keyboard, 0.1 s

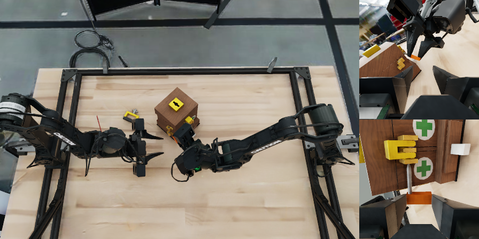R -14 936 358, -63 50 59, 35 87 -35, 35. L -77 938 335, 91 37 18, 3 39 -92, 42. Camera 1022, -1 91 42, 100 1 0

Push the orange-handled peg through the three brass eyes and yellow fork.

R> w1 x35 L> x1
